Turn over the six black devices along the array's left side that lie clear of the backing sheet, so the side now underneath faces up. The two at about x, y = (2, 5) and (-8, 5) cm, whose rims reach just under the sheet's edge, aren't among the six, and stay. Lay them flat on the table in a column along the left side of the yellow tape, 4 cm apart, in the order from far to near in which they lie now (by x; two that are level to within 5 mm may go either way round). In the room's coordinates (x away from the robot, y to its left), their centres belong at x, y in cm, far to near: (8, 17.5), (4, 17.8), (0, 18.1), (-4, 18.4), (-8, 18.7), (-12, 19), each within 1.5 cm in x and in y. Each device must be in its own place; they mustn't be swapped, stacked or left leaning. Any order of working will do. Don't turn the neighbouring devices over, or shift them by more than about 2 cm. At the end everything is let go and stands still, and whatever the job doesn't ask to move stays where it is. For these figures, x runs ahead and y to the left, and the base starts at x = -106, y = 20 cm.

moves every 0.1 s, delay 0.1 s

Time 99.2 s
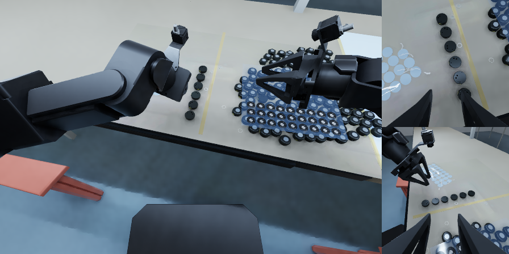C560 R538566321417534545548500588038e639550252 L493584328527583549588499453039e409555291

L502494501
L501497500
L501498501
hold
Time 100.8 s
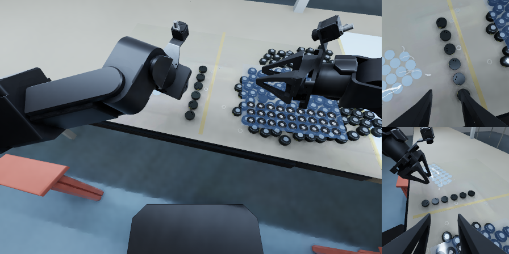C560 R538566321417534545548500588038e639550252 L494582329527582550588500453039e409554291

done
